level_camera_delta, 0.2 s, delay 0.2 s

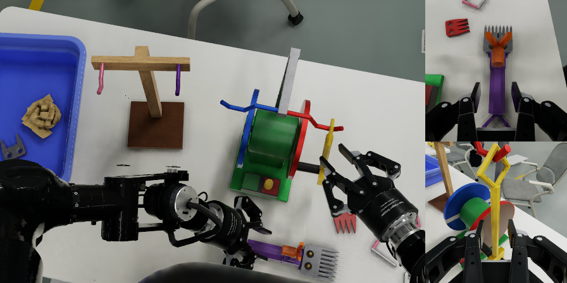R 210 818 283, -47 35 81, 85 -9 52, 37. L 97 972 158, 64 76 -13, -20 0 -98, 48. Camera 1034, 0 93 36, 100 0 0

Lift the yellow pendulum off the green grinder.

R492503511500499500499 L500500500500500500501
